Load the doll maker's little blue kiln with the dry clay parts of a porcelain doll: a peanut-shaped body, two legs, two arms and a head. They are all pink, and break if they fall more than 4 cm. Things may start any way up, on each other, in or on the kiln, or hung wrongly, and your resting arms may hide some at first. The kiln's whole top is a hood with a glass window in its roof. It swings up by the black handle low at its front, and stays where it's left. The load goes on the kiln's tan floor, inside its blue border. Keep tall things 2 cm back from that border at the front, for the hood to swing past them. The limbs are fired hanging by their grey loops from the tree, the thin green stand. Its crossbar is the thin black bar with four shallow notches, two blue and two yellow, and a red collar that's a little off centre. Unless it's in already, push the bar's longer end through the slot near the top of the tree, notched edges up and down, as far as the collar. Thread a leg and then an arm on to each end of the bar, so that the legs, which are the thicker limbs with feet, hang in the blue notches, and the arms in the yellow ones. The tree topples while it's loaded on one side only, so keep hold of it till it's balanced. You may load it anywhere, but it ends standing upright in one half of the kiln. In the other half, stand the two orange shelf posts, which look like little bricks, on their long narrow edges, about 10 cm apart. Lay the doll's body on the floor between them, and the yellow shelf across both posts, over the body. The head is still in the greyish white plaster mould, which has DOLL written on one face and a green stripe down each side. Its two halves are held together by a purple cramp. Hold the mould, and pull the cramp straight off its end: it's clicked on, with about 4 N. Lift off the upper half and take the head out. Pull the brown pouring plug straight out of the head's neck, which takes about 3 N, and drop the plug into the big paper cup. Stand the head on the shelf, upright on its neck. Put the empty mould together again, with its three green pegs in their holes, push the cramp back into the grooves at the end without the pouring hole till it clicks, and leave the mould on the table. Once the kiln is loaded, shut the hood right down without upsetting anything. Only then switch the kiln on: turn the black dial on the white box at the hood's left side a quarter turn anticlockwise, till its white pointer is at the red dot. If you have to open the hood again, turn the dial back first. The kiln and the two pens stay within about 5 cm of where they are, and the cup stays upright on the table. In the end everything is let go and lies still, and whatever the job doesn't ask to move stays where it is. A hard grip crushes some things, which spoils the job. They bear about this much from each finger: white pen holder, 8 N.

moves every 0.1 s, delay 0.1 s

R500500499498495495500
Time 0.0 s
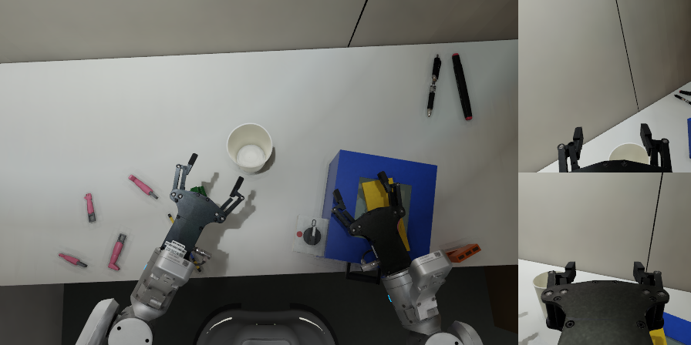C579 R538661276464502593407503464071e585659138 L483652281544495590588520457070e420658149

R500501499496490490500
R502498500495484484495
R503497499494480480495
R505496500494480478493
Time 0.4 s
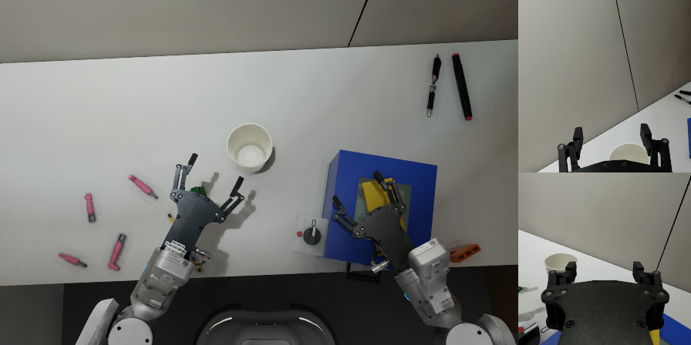C579 R538662275446520582420517443067e595653144 L483652281544495590588520457070e420658149

R504498500494480478495
R505498501494479478494
R506497501493479478500
R506496502494480478495
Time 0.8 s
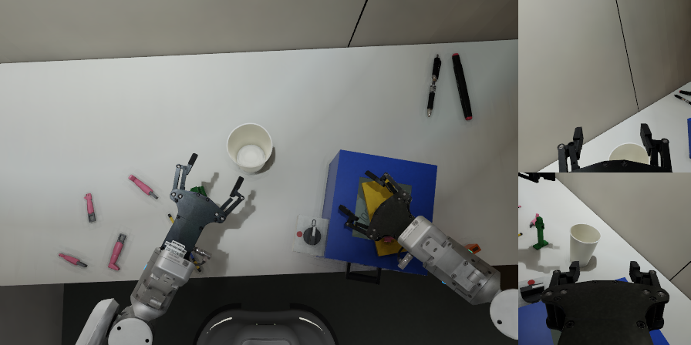C579 R538664273434547558450530419060e606641159 L483652281544495590588520457070e420658149

R506495502494480478500
R508496500494480478500
R510494499494480478500
R512495496494480479500
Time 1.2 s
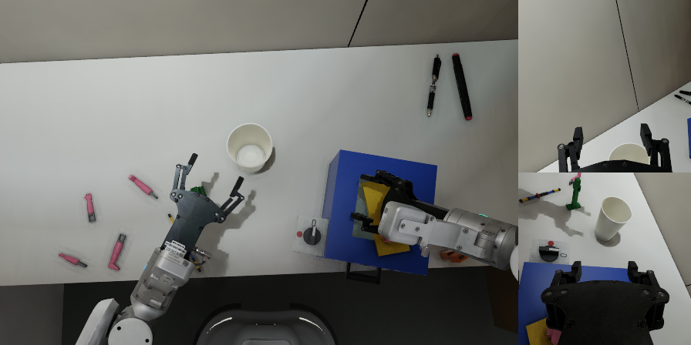C579 R542664270440573532488531406057e608627175 L483652281544495590588520457070e420658149

R511494495494479479500
R515496491493479479494e500446532
R516495490494479479494e504425529
R530497487494479476494e500417524
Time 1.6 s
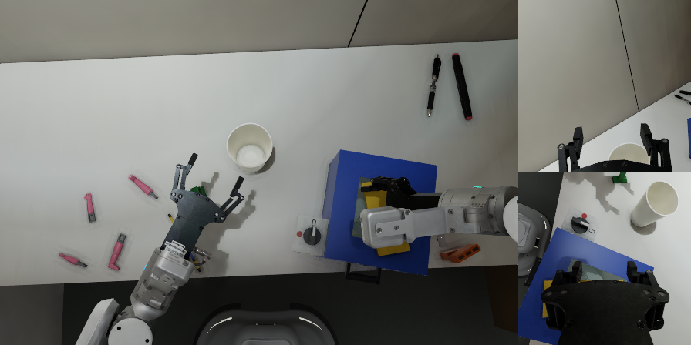C579 R545664265456590506525519405053e605610187 L483652281544495590588520457070e420658149

R534495486494479475500e489418521
R532495488495483478500e485433515
R527494490497486482500e484449510
R515495497499493491500
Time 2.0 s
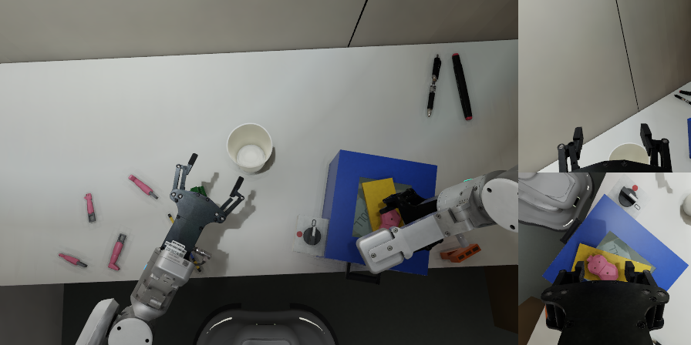C579 R556664258483598491551501414050e603587194 L483652281544495590588520457070e420658149

R505497501500498497500
hold
hold
hold
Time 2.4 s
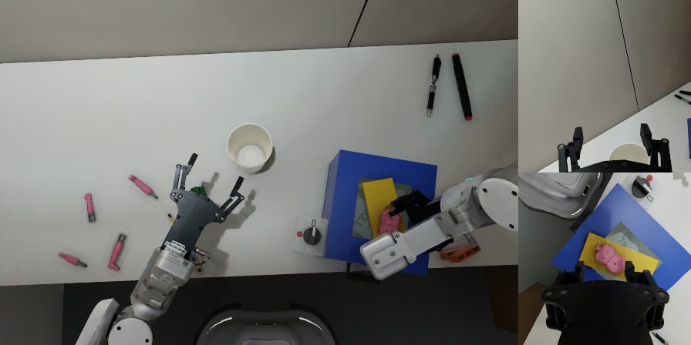C579 R557663259485598491553500415050e601582195 L483652281544495590588520457070e420658149

R500500500503494498500
R500501500505488497500
R499501500507480496500
R501501500509476494500e497481498
R499502500509474493500e496477497
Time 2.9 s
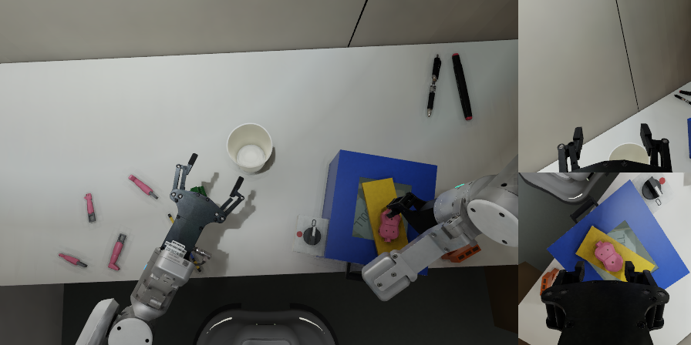C579 R556664259492600498573504432050e601579194 L483652281544495590588520457070e420658149

R501502500510473492500
R498506500509474493500
R497510498509475493500
R496512498507479495500
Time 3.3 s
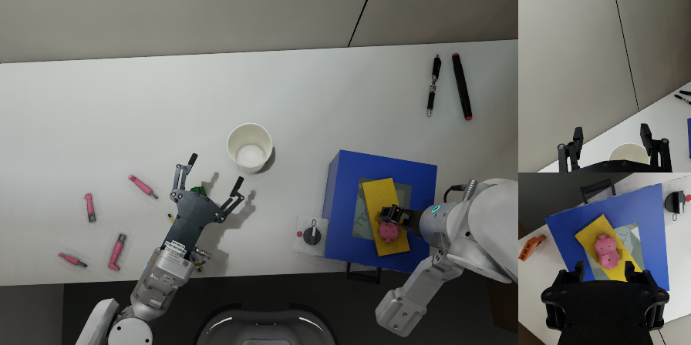C579 R556666260503599512594502466050e601574193 L483652281544495590588520457070e420658149

R495512497505484496500e500497499
R498507499503492498500e499497500
R499502498
hold
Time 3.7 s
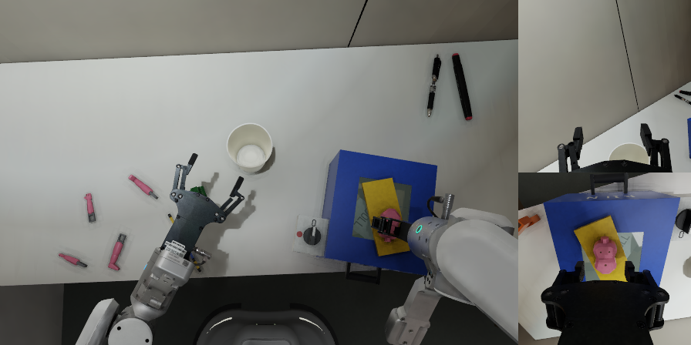C579 R555669260504598517598500479050e601574193 L483652281544495590588520457070e420658149

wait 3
R500507501
R501514503500499500500
R502523504499498500500
R501527504
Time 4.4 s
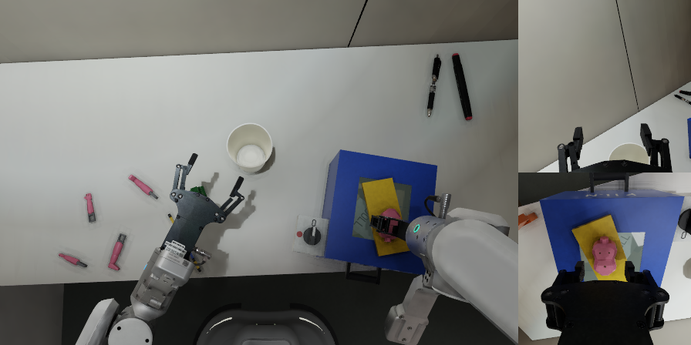C579 R555674261503598518598501482050e600576194 L483652281544495590588520457070e420658149

R501522502500499500500
R501516501
R501508501500500500471
R501503501500500500471
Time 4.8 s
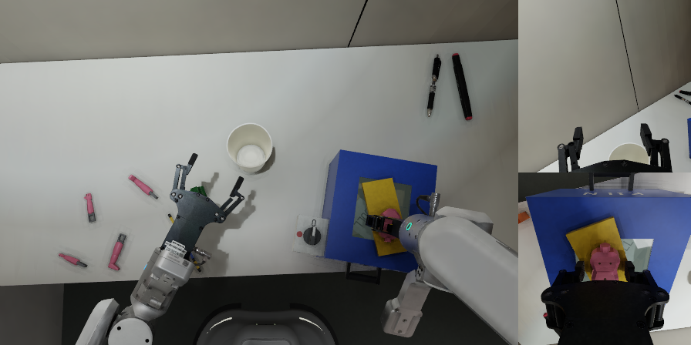C579 R556681261502598518599501483040e599579195 L483652281544495590588520457070e420658149

R500501501500500500481
R500501500500500500489
R500501500500500500489
R500501500500500500489
R505487501
R511474501499501500490
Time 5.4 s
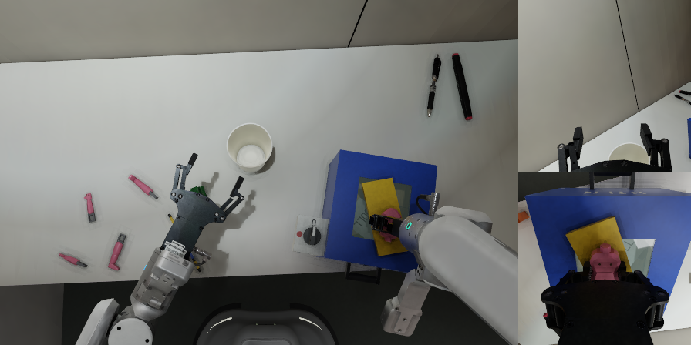C579 R556680261503598517599500483032e601578194 L483652281544495590588520457070e420658149

R535472506500504500490
R555477510501506500490e526501478
R567492510501507500490e526510479
R564506509501507501490
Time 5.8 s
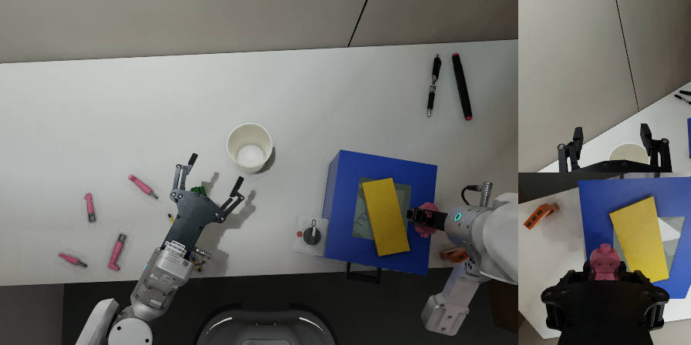C579 R575671264504598517598500478032e607578189 L483652281544495590588520457070e420658149

R555529506500507500490
R548546504499506500490
R541556501498505500490
R540558501499505499490
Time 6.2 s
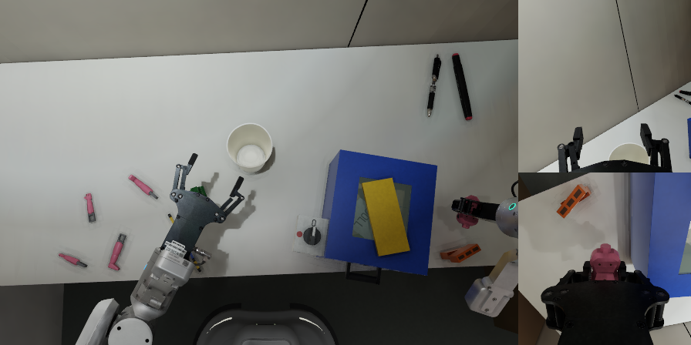C579 R596686268504598517595501470032e610586188 L483652281544495590588520457070e420658149

R534555501499503499490e493534508
R533550500499503499490e490535508
R521537500499503501490
R515526499
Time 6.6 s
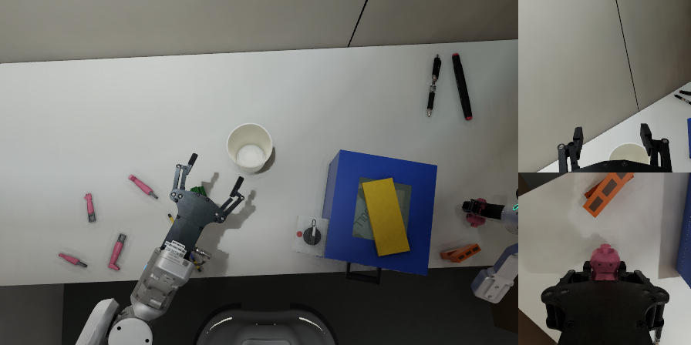C579 R609707269505598516594501466032e606598191 L483652281544495590588520457070e420658149

R507512501
R503504500
hold
hold
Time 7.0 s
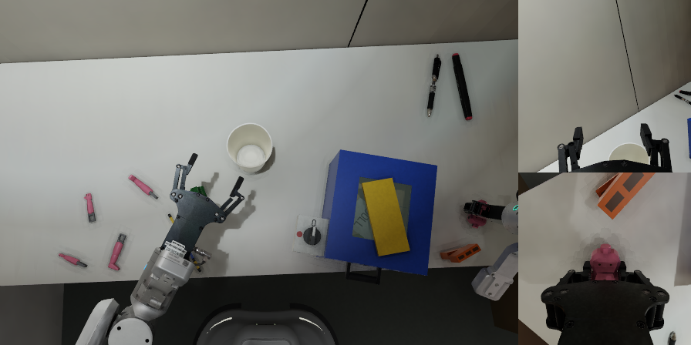C579 R610709269505599516594500466032e605601192 L483652281544495590588520457070e420658149

hold
R500503500
R500506500
R500510500
R500512500
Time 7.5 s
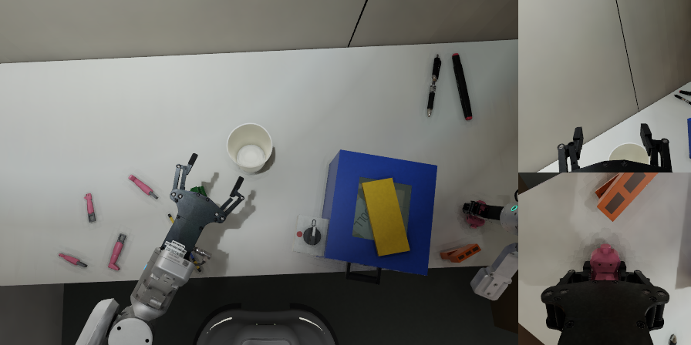C579 R610711269505599516594501466032e604602192 L483652281544495590588520457070e420658149

R501511500
R501509500
R501505501500501500514
R501502501500501500513
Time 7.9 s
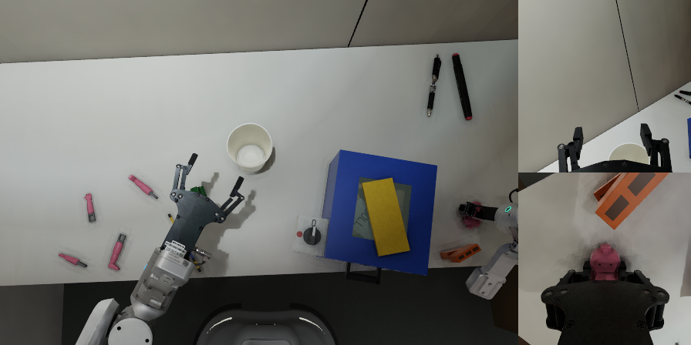C579 R610714269506599516594500466034e602604193 L483652281544495590588520457070e420658149

R500501500500501500510
hold
hold
hold
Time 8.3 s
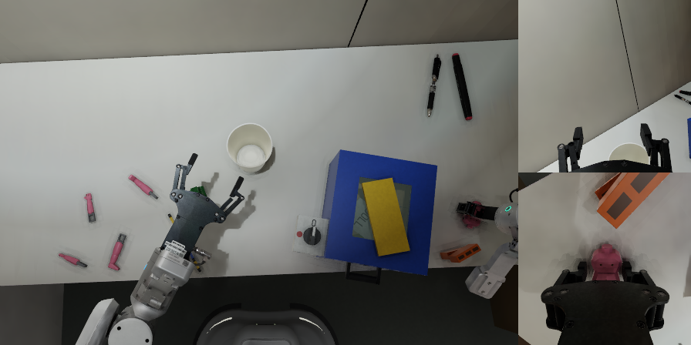C579 R610715269506599516594500465044e603603192 L483652281544495590588520457070e420658149

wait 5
R499488498
R499475496
R490459497501497500500
R479450497502494501500
R464448499503491502500
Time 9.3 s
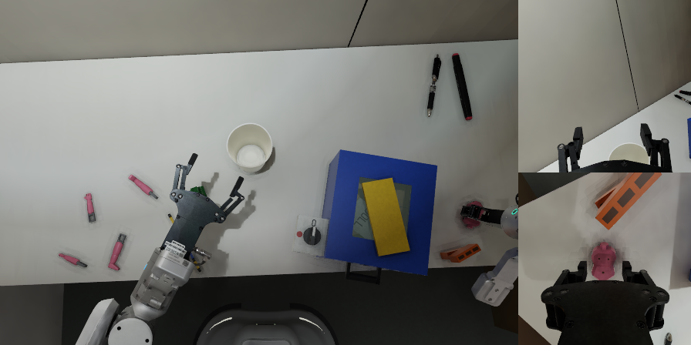C579 R605702266505599516595500469044e608596189 L483652281544495590588520457070e420658149

R457449499503489502500
R450453498504487501505
R449457496505486501505
R446463494506484501515e507491491
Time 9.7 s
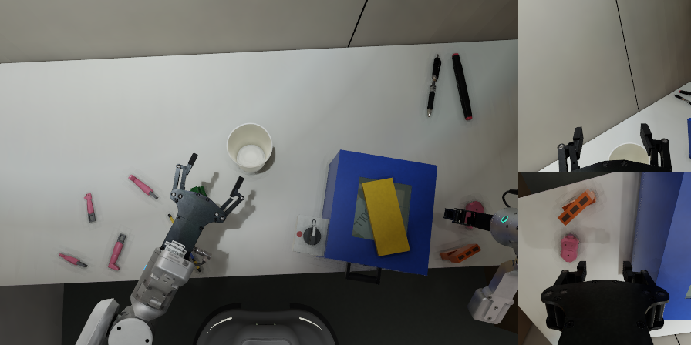C579 R586683264501598521599502487048e613586184 L483652281544495590588520457070e420658149

R445466493507484500513e505494493
R445476489507484500518
R447484488508484499512
R460492490506488499507
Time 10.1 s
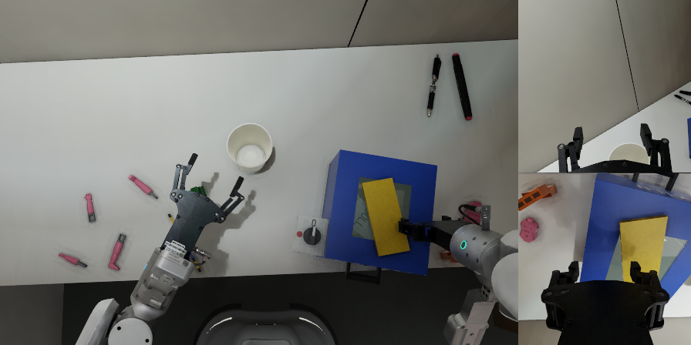C579 R564673260496595530600501510069e614584183 L483652281544495590588520457070e420658149

R471496492504491499500
R486498497503495499500
R495499499
hold
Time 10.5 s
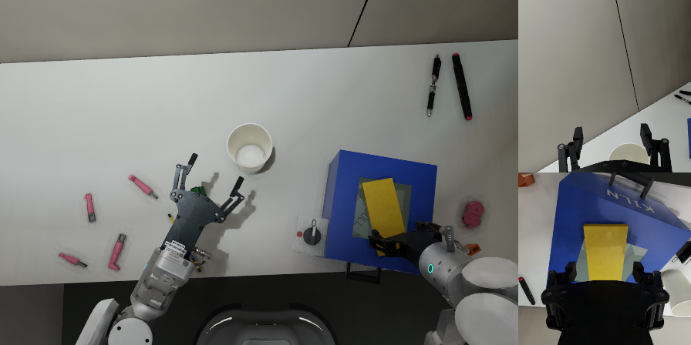C579 R556672258494594534598500518070e613583184 L483652281544495590588520457070e420658149

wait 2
R500506503
R499513506
R499521507
R500525507
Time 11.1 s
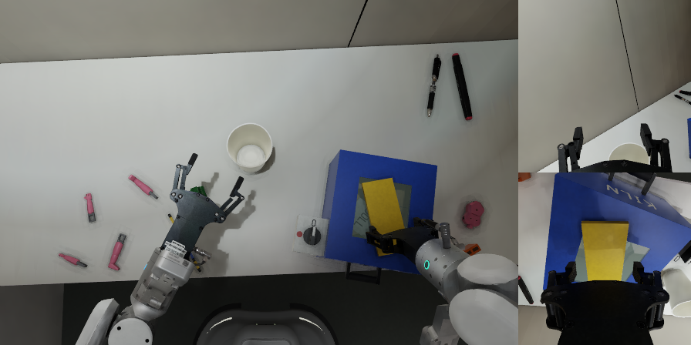C579 R556676260493594535598500518070e612585185 L483652281544495590588520457070e420658149

R501522505
R501516504
R501508502500501500473
R501504500500501500474
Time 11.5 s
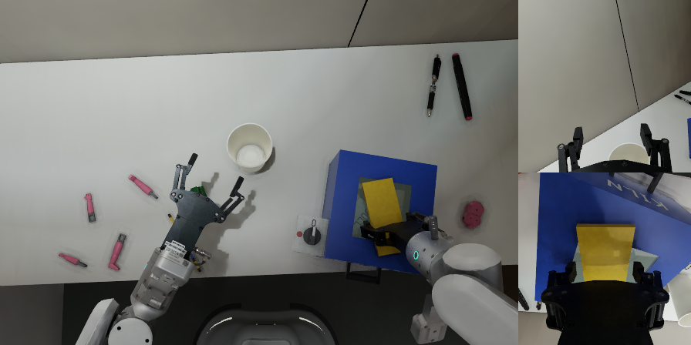C579 R555682262493594535598500518061e610587188 L483652281544495590588520457070e420658149

R501502499499500500483
R501502498499500499489
R501502498499500499489
R501502499500500500489
